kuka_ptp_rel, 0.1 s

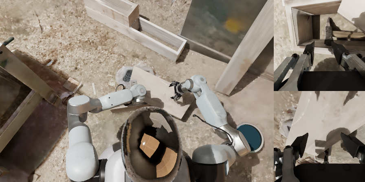R joints -43 52 4 90 149 12 71, 464 -209 230, 18 32 -93, -98 -5 -21, 71. L joints 6 -75 66 -69 -131 16 -77, 437 98 135, 10 31 -95, 9 -95 -30, 37. Camera 4 38 1552, 34 -2 -94, -4 -100 1

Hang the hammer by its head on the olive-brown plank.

R: GRIP(70.0)
L: PTP_REL {A1 0.00, A2 0.36, A3 -0.07, A4 -0.30, A5 0.01, A6 -0.05, A7 0.21}
L: GRIP(37.0)
